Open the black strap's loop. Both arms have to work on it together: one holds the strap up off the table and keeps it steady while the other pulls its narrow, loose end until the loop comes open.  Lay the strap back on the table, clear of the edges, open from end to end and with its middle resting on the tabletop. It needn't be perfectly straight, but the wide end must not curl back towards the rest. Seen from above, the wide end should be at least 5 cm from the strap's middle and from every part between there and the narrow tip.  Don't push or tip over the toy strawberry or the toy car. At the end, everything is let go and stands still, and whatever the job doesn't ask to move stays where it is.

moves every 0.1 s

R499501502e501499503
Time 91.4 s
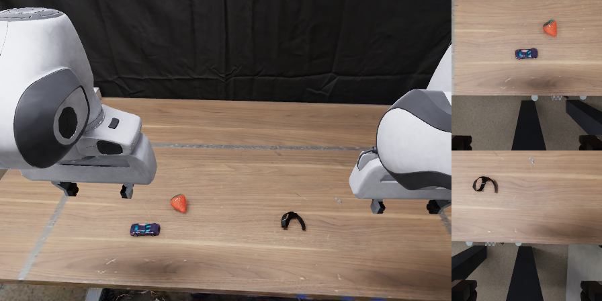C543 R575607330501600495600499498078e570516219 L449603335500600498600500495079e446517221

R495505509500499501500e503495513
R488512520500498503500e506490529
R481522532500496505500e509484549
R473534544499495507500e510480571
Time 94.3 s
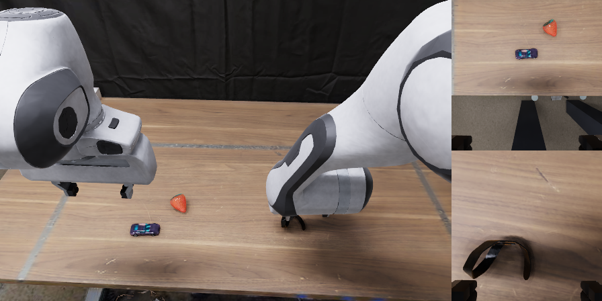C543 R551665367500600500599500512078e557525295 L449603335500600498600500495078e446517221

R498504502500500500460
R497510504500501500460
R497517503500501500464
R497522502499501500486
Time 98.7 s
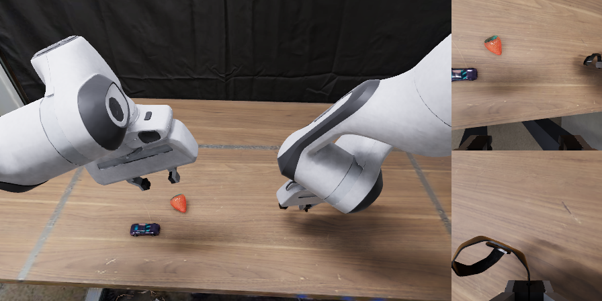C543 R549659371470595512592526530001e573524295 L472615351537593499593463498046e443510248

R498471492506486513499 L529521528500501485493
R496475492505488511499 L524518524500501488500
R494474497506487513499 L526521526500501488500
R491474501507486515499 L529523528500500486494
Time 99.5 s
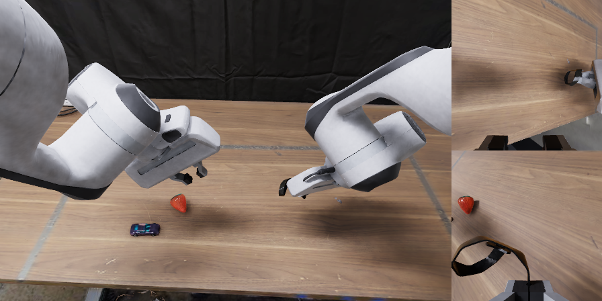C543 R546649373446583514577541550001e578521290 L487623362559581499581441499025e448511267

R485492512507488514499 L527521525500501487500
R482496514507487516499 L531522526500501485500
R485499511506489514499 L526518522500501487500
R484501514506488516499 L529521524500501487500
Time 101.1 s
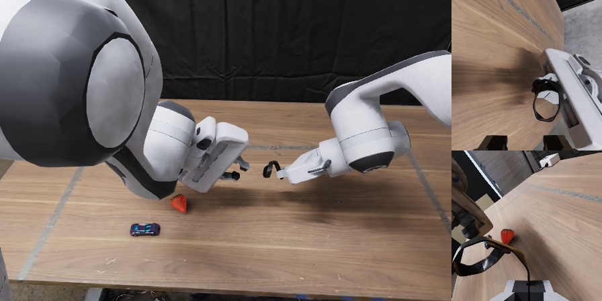C543 R534648388414550508537551577001e592535305 L512638380586552500552414500026e460525299

R493499500503493506499 L510508509501500494500
R494499500502493505499 L510508508501500494500
R494499498502493505499 L509507507501500494500
R496500497501494503499 L506506505501500495500
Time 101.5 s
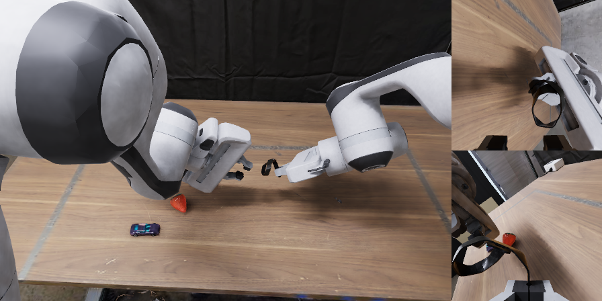C543 R533648389412547508534551579001e593537306 L515639381587549500549413500026e461526301

R497500495501494502499 L504505504501500496500
R497499494501494502499 L503504503501500497500
R497499494501494502499 L502503503501501497500
R498499493501494501499 L502503502501501497500
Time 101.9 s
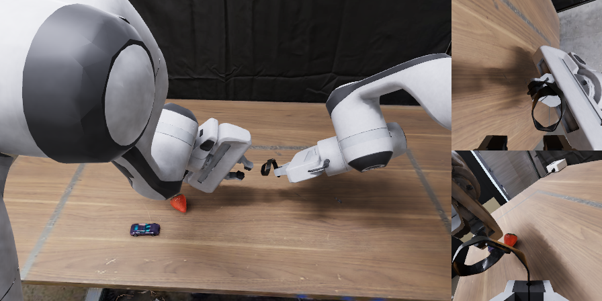C543 R532648389411546506532551580001e594538307 L515640382588548500548412500026e461527302

R499500495501496501499 L502503502
R499500496 L501503501
R500500498 L501502501
hold
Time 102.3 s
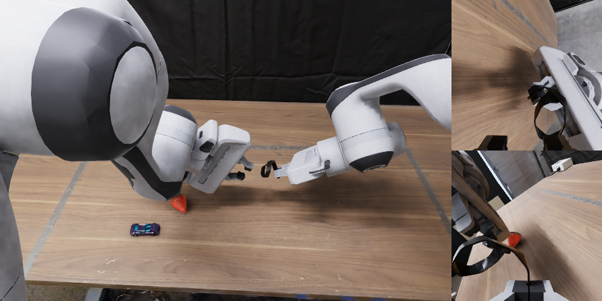C543 R532648388411545504529551581001e594538307 L515641382589546500546411499026e461528303

hold
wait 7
L505500501
L511500503
L516503504
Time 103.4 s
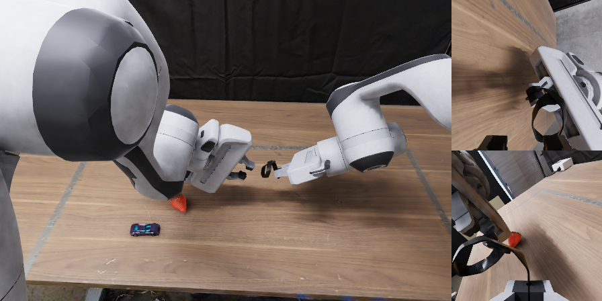C543 R532648388411545504529551581001e594538307 L517640382589545500545411499026e461528304

L518506504
L517510504
L515512504
L513512504
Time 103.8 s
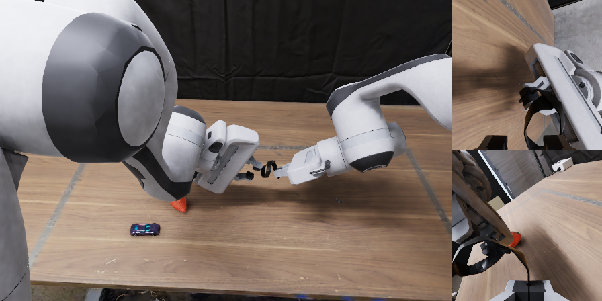C543 R532648388411545504529551581001e594538307 L521641382590544499544410499026e462529304

L511511504500499503500
L511510504500499503500
L511510504500498503500
L508509504500498503500
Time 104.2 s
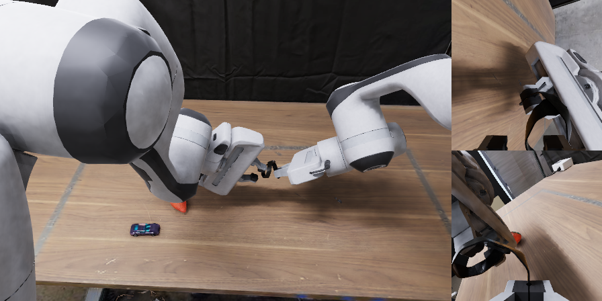C543 R532648388411545504529551581001e594538307 L524643382590544499544410499026e464531306

L506507503500499503500
L504506503501499503500
L502505504501499503500
L502505503501499503500
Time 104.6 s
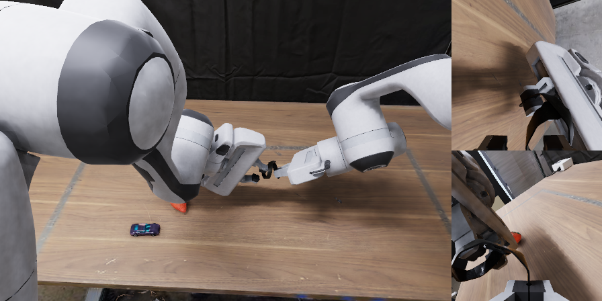C543 R532648388411545504529551581001e594538307 L524643383590544499544410500026e464531306

L502505503501499503500
L502504502
L502503501
L501502501
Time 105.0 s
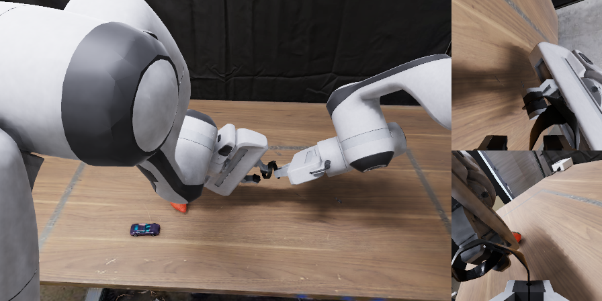C543 R532648388411545504529551581001e594538307 L525644383589546500546411499026e465531306

hold
hold
hold
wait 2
L499499500500500500474
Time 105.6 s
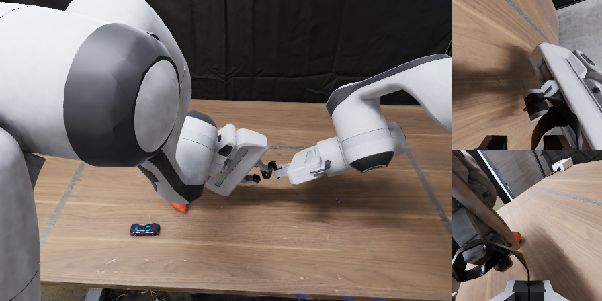C543 R532648388411545504529551581001e594538307 L525644383589547500547411499019e465531306

L499499500499500500474
L500499500499500500488
hold
hold
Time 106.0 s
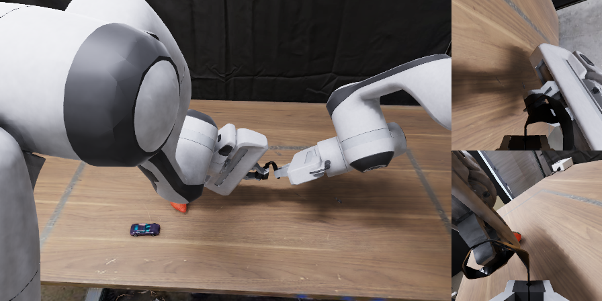C543 R532648388411545504529551581001e594538307 L525644384588547500547412499001e465531306

hold
R509500497499500491499
R518500495499500483499
R525499489499500475499
R527496485499500470499
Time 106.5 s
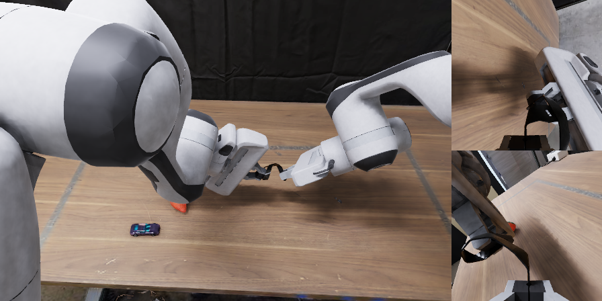C543 R537649387417555503535547581001e592535305 L525644383588547500547412500001e465531306

R523493480499500470499
R518492478499500472499
R514493478499500476499
R510495483499501482499
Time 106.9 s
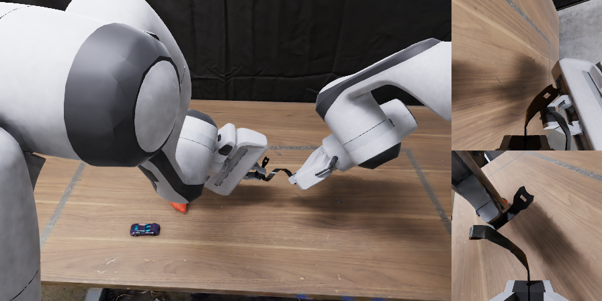C543 R542648382432573502544539581001e584527298 L525644384588547500547412500001e465531306

R509497486499501485499
R508499488499501487499
R507499489499501487499
R506499489499501487499
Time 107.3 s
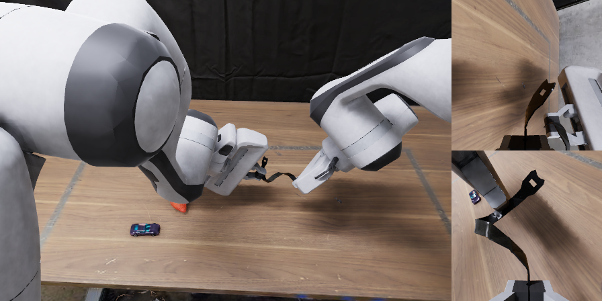C543 R544647378440580501548535580001e581524294 L525644384588547500547412500001e465531306

R505498489500501487499
R504497489500501487499
R503497492500501490499
R502497495500501493499
